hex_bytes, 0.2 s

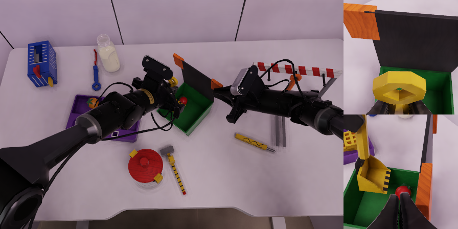R 102 679 393, -77 47 44, 50 1 86, 0. L -21 674 406, 45 65 62, 81 -1 -58, 14. Camera 850, -3 90 44, 100 3 0

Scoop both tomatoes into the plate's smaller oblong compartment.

800800800800800800FFF78580086D7FE7F87FBFFF
